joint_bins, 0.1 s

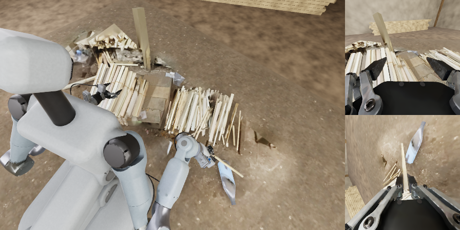R joints -103 59 63 133 115 36 75, 255 -523 339, 35 -45 -82, -69 46 -55, 12. L joints 102 -73 -34 -128 -13 12 0, 422 222 396, 96 -13 -25, -14 -99 -2, 101. Camera -112 -439 1290, 46 21 -86, 41 -91 0

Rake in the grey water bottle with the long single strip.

128 127 127 128 127 128 129 0 128 128 128 128 128 128 128 255
